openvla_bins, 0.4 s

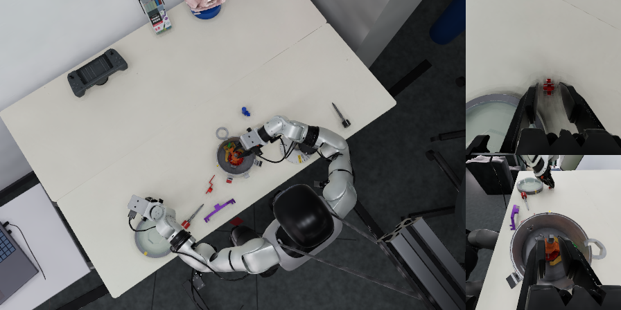R 17 -6 1359, -74 53 41, -52 -84 16, 18. L -301 170 1417, -55 -14 82, 40 -91 12, 32. Camera 1440, -1 -20 -98

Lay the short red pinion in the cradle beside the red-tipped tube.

128 128 128 128 128 128 59 128 127 128 129 128 127 17
